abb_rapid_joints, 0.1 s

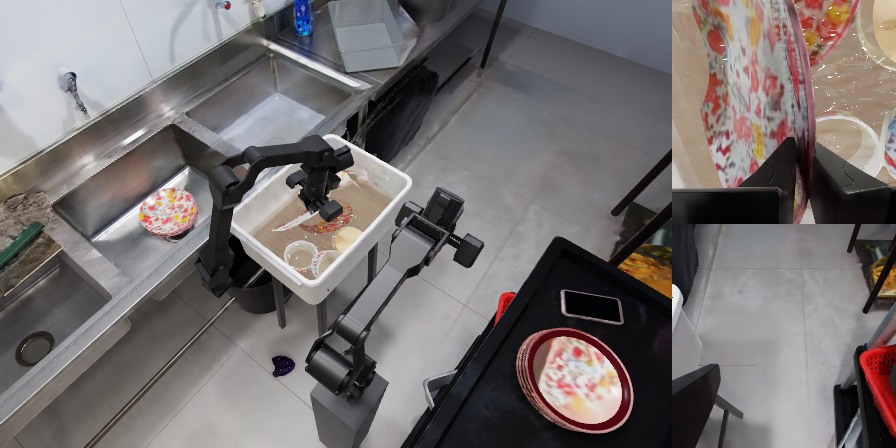R joints 0 69 74 -45 0 0, 350 -234 284, 76 -1 -65, -1 -100 0, 86. L joints -16 111 87 -73 -3 -7, 319 146 81, -11 8 -99, -17 -98 -7, 3. Camera -224 -353 1062, 46 34 -82, 60 -80 0
T_ROB_R: MoveAbsJ [-0.5,69.4,73.8,-44.8,0.1,0.1], vmax, fine, tool0;
T_ROB_R: g_MoveTo 86.0;
T_ROB_L: MoveAbsJ [-16.4,110.7,86.6,-73.3,-3.0,-7.0], vmax, fine, tool0;
T_ROB_L: g_MoveTo 2.6;

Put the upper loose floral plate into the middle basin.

T_ROB_L: MoveAbsJ [-16.0,106.8,86.3,-72.6,-3.1,-4.5], vmax, fine, tool0;
T_ROB_L: g_MoveTo 0.0;
